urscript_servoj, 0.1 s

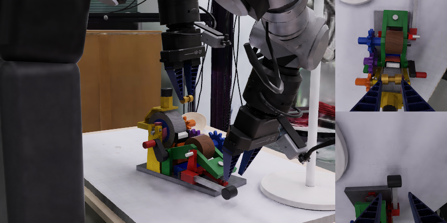R joints -38 -53 56 -88 -79 59 16, 289 -172 67, -8 29 -95, -96 -28 0, 43. L joints -63 34 -65 -113 57 90 72, 288 17 196, 8 -12 -99, -94 -34 -3, 30. Camera -261 -909 385, 47 86 -21, 88 -48 0
servoj([-0.6606, -0.9200, 0.9765, -1.5380, -1.3706, 1.0285, 0.2741]) # right
rq_move(148) # right
servoj([-1.1082, 0.5929, -1.1305, -1.9638, 1.0017, 1.5723, 1.2607]) # left
rq_move(181) # left

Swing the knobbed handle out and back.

servoj([-1.1513, 0.5323, -1.1506, -1.8458, 1.0563, 1.6119, 1.3272]) # left
rq_move(255) # left
